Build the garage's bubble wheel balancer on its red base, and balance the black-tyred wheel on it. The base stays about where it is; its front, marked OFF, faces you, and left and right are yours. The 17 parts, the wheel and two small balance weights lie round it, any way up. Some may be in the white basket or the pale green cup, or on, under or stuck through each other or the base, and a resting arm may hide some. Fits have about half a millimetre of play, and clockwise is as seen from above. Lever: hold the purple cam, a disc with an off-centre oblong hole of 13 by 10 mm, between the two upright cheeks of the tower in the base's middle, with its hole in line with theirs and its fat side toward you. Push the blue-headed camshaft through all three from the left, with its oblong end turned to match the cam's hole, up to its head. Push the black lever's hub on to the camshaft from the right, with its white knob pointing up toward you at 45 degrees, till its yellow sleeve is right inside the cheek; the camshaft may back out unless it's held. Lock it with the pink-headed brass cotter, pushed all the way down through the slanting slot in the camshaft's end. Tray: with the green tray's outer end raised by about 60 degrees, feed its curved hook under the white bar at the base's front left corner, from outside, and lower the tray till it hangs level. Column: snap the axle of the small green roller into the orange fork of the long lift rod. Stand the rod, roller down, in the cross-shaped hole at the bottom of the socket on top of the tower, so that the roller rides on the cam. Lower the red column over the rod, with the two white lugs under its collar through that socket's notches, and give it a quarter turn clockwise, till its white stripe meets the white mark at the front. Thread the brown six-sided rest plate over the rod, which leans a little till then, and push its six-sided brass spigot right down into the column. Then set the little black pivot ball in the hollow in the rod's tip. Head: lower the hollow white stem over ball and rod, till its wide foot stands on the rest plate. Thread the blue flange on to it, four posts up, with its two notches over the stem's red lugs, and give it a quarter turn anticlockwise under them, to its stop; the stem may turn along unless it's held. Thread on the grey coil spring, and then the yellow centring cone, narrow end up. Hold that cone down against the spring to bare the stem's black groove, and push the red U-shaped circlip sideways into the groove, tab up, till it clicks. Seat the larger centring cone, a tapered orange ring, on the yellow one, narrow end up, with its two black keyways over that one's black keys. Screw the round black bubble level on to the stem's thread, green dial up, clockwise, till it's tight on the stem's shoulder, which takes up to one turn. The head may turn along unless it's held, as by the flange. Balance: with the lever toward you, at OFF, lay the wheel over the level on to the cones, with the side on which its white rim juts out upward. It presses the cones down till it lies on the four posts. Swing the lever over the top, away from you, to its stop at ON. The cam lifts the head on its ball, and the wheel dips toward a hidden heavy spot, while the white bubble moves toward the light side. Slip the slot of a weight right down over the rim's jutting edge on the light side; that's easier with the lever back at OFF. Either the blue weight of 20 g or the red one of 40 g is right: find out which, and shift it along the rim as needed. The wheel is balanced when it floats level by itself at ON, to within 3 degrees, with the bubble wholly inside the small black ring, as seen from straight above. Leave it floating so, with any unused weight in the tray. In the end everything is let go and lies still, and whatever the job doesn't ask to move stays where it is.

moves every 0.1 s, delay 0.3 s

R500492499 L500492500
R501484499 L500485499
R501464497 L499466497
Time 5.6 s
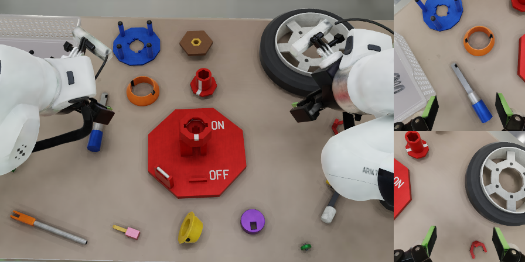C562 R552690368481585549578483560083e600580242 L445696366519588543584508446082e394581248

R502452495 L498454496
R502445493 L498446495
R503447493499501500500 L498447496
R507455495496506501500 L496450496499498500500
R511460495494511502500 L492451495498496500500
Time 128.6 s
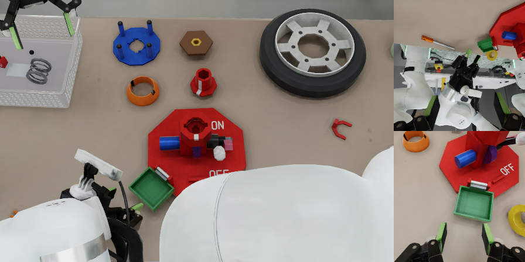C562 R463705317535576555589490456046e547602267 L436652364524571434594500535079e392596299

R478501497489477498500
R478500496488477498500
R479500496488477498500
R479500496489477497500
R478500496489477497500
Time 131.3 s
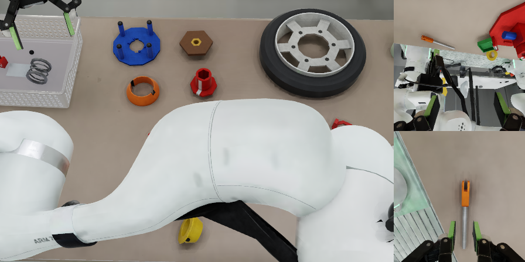C562 R422705308498600498533502594027e539621286 L436652364524571434594500535079e392596299

R500505501
R501509501
R500518501500501500500
R501524501
R500523500
R500519500
R500510500
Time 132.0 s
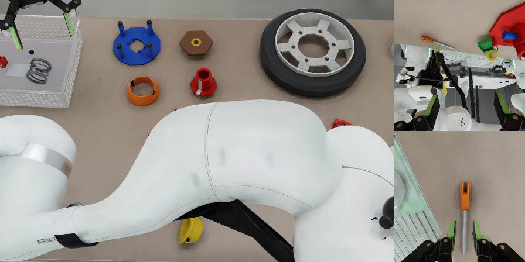C562 R422713308498600498534503594027e539622286 L436652364524571434594500535079e392596299

R500506501
R500503501501501500473
R500501501501501500473
R500501500501500500475
R500500500501500500484
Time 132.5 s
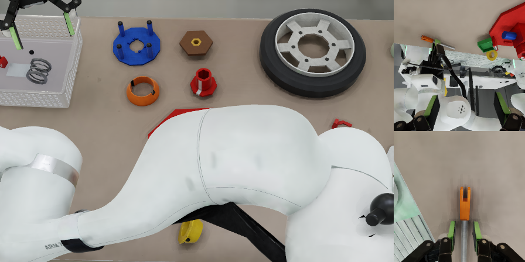C562 R422717308498600498534503594020e538624287 L436652364524571434594500535079e392596299

R500500500500500500490
R501501500500500500490
R501500500500500500490
hold
hold
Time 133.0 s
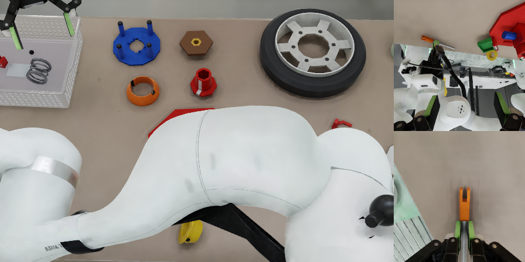C562 R422717308498600498534502594010e538624287 L436652364524571434594500535079e392596299

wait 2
R500495500
R500490500
R504476497498503499490
R508465494495506497490
R518456489490511495490
R525454486486515493490
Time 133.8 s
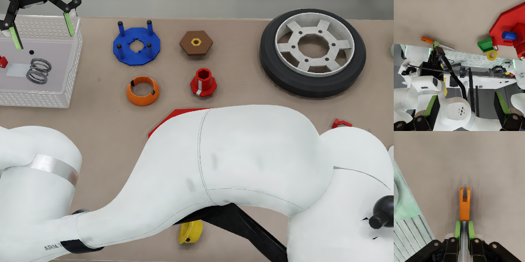C562 R423711307499600497537504593010e540621287 L436652364524571434594500535079e392596299

R533454489484518493490
R535454492484519493490
R540458499484518492490
R542462503484518492490
R543466511484518493490
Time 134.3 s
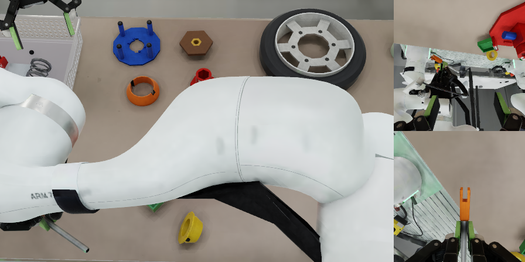C562 R439687302506595470565519573010e548612288 L436652364524571434594500535079e392596299

R545468516484518493490
R545473522484518492490
R543478526484518493490
R541483531484519493490 L501500500500500499460
R541484533484519493490 L501500499500500499460
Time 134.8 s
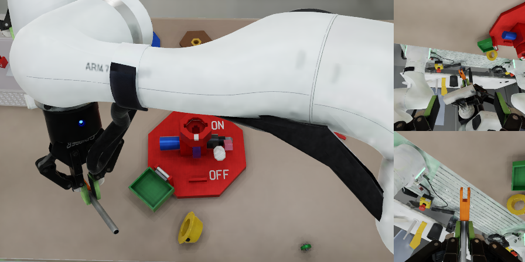C562 R462671311503581442589525539010e562605294 L436652364524571434594500535079e392596298

R539487536484518492490 L506499494506502500460
R536490539484518492490 L512497488511504500460
R532493543484518493490 L521492477519507501464
R531494545484518493490 L524492472523509501474
R524496545484517493490 L526494470525509502482
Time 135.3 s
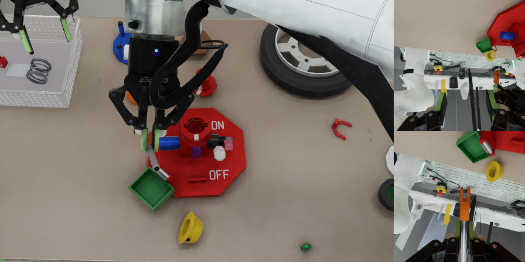C562 R483665331488561422599516498010e573608304 L440650361523578441595495531045e396591287

R517497546485516493490 L527494470525509501491
R508499534489511495490 L528494473525509500500
R504498522494507497490 L528494475524509500500
R500497507498503498490 L531494477524509500500
R499497502 L533493480524509500500
